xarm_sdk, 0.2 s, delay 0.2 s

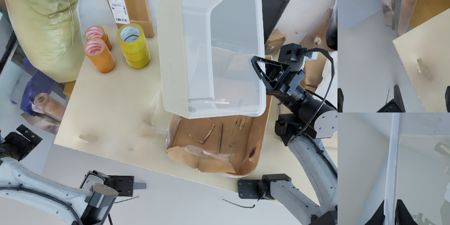R 274 -167 450, 41 76 50, 47 30 -83, 10. L 96 484 292, 31 41 -86, 80 -60 0, 98. Camera 2 -4 852, 35 8 -93, 2 -100 -7
right.set_servo_cartesian([273.8, -166.6, 450.1, -59.0, -13.5, -36.0])
right.set_gripper_position(85)
left.set_servo_cartesian([95.9, 484.1, 292.3, 179.9, -30.7, 52.9])
left.set_gripper_position(850)

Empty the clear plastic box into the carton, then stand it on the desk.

right.set_servo_cartesian([278.1, -203.5, 454.2, -48.3, -3.4, -49.0])
right.set_gripper_position(0)
left.set_servo_cartesian([95.9, 484.2, 292.3, 179.9, -30.7, 52.9])
